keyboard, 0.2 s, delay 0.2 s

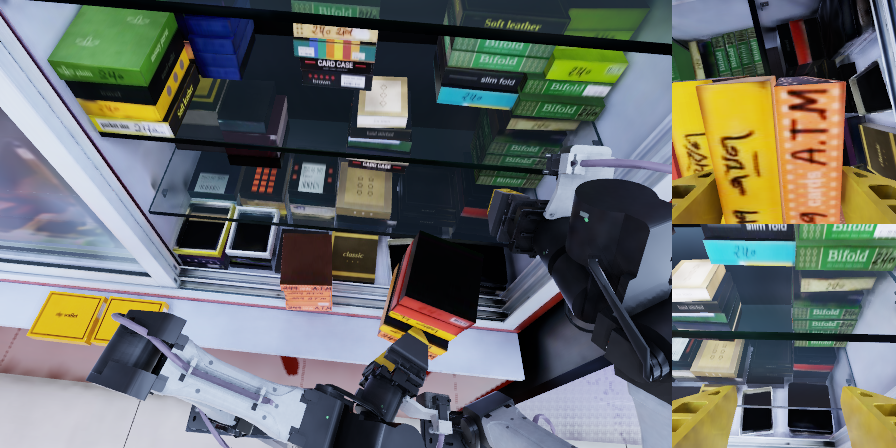R 260 408 305, 8 40 91, 100 -1 -8, 61. L 123 636 186, 49 12 86, -22 98 -1, 60. Camera 871, 1 84 54, 100 -1 0

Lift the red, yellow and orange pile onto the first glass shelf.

R> x1 L> d7 r3 w7 q1 x40
